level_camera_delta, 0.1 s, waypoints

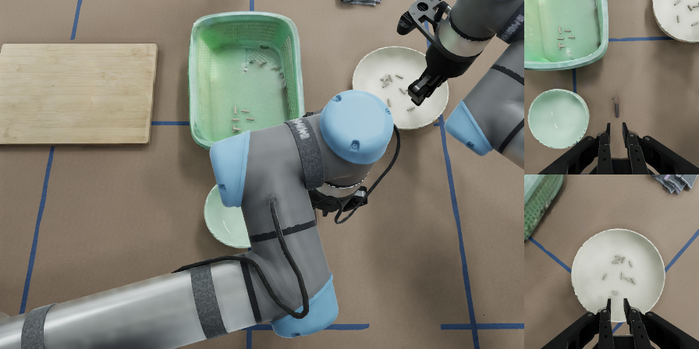R 324 734 441, 0 100 0, 77 0 64, 26. L 102 707 200, 0 100 -1, 100 0 -2, 25. Camera 796, 1 94 35, 100 -1 0

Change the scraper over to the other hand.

R503499504500501500500 L506551491500499500501
